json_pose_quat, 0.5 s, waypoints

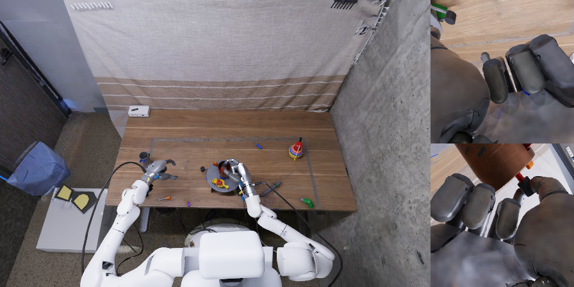R 503 4 224, 41 89 -18, -91 42 0, 14, tips -45 -154 228, -44 -173 229, -22 -142 136, 2 -144 130, 17 -149 127. L 477 274 208, 8 -45 -89, 96 27 -5, 63, tips -80 134 216, -80 209 217, -40 150 120, -16 154 117, 1 158 112. Camera -108 40 1402, 54 1 -84, -1 -100 -2
{"right": {"position": [0.503, 0.004, 0.224], "rotation": [0.541, -0.411, 0.647, 0.347], "gripper": 0.014, "thumb": [-0.045, -0.154, 0.228], "index": [-0.044, -0.173, 0.229], "middle": [-0.022, -0.142, 0.136], "ring": [0.002, -0.144, 0.130], "little": [0.017, -0.149, 0.127]}, "left": {"position": [0.477, 0.274, 0.208], "rotation": [0.171, 0.583, 0.777, -0.163], "gripper": 0.063, "thumb": [-0.080, 0.134, 0.216], "index": [-0.080, 0.209, 0.217], "middle": [-0.040, 0.150, 0.120], "ring": [-0.016, 0.154, 0.117], "little": [0.001, 0.158, 0.112]}}

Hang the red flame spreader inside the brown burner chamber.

{"right": {"position": [0.504, 0.001, 0.225], "rotation": [0.548, -0.398, 0.654, 0.337], "gripper": 0.000}, "left": {"gripper": 0.062, "index": [-0.081, 0.210, 0.216]}}
